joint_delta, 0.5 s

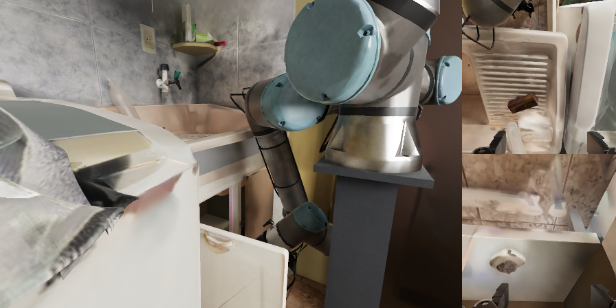R joints 139 7 105 -238 -117 34, 312 166 171, 68 9 -72, -11 99 2, 87. L joints 72 -126 112 -102 -82 -17, 374 270 964, 45 0 -89, -1 100 0, 88. Camera -3 688 660, 53 -82 -20, -84 -54 0

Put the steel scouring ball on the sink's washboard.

R494565412486445499501
